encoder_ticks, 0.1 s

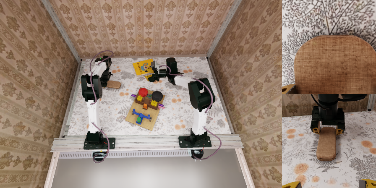R joints 18 115 74 19 -62 -22, 427 -11 180, 14 97 -19, 99 -13 2, 47. L joints -3 138 116 -67 -15 -82, 470 322 28, 2 26 -97, 98 -19 -3, 58. Camera -169 16 958, 49 2 -87, -1 -100 -3
2258,3360,2886,2268,1344,1801,47,2012,3618,3369,1282,1877,1116,58

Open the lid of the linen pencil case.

2258,3360,2886,2268,1344,1801,48,2009,3613,3382,1281,1876,1114,54
